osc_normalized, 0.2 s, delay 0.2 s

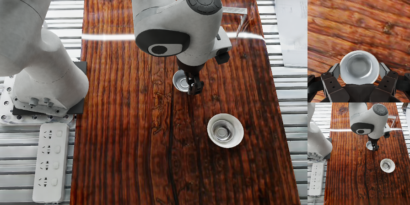R 364 5 48, 0 0 -100, 30 -95 0, 73. Camera 271 -370 800, -1 37 -93, 100 -1 -1

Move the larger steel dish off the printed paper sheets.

[-0.023, -0.003, -0.043, -0.001, -0.006, 0.037, 0.22]
